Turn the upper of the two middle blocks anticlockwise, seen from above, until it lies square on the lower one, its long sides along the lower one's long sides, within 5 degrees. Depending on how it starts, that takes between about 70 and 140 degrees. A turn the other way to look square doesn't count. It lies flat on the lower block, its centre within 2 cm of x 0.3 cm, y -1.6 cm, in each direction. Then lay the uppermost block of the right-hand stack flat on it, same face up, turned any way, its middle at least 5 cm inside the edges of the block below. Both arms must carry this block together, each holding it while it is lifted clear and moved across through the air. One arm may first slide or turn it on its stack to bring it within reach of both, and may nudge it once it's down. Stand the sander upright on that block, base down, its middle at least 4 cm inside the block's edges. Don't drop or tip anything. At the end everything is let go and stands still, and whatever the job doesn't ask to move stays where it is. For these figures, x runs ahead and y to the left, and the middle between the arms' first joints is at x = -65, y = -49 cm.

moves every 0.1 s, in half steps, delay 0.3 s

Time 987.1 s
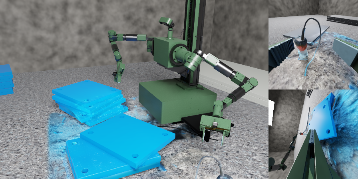C520 R468653704504538407462586533000e444587843 L600670508465533412407497536087e692628619

L519512483497496497500
L513508488
L509510488498498499500
L510516484497498501500
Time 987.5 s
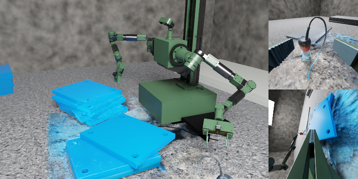C520 R468653704504538407462586533000e444587843 L604673504468531410406500533087e690633621

L513518483497496501500
L511518483
L511518481500496500500
L511518481
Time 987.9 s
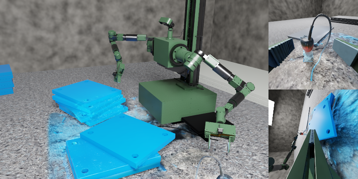C520 R468653704504538407462586533000e444587843 L606675501471529409405501531087e689637622

L511518483497496501500
L507522486e485532507
L504524489
L504524489
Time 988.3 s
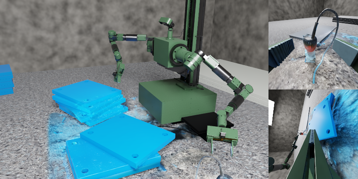C520 R468653704504538407462586533000e444587843 L609679497473529408404501528087e687641622

L504524489
L504524489500498500500
L502524488
L502522488
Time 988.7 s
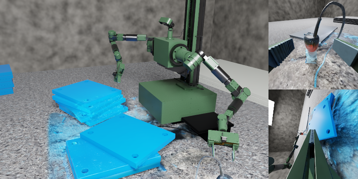C520 R468653704504538407462586533000e444587843 L610684495473528408404501528087e684647623

L502512494
L499512496
L499516496
L499518497
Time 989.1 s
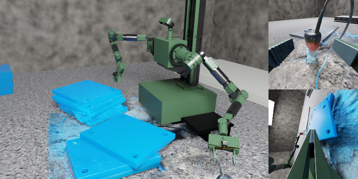C520 R468653704504538407462586533000e444587843 L610689493474528408404501527087e681651623

L499516497
L499514497
L499512497
L499510497
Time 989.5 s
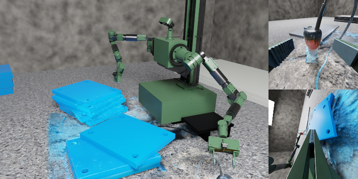C520 R468653704504538407462586533000e444587843 L610691492474528408404501527087e680653624

L499510497
L499510497
L499508497
L501508498
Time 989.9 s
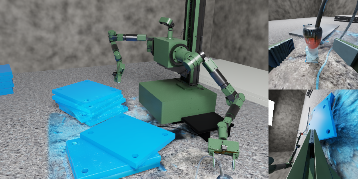C520 R468653704504538407462586533000e444587843 L610694492474528408404501527087e678656625

L501508498
L499510497
L499508497
L498508499
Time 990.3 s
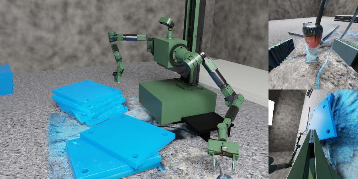C520 R468653704504538407462586533000e444587843 L610696491474528408404501527087e676658625

L498508499
L501508498
L501508498
L500506500
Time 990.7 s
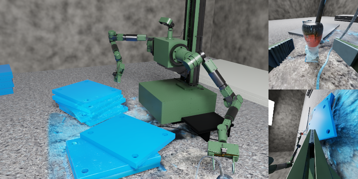C520 R468653704504538407462586533000e444587843 L610698491474528408404501527087e675660626

L500502500
hold
hold
L498510493
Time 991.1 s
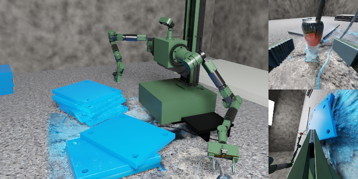C520 R468653704504538407462586533000e444587843 L610699490474528408404501527087e674661626

L497520486
L495522483
L498514489
L498516487
L497520484
